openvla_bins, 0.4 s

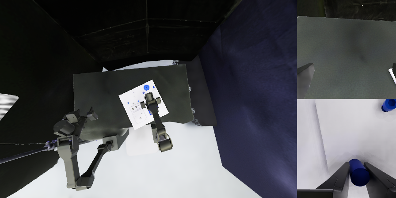R 15 23 879, -8 -16 98, 96 -27 3, 13. L -442 74 622, -15 -70 70, 98 -18 3, 86. Camera 918, 0 -9 -100

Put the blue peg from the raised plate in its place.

128 128 119 128 127 127 0 128 128 128 128 128 128 255
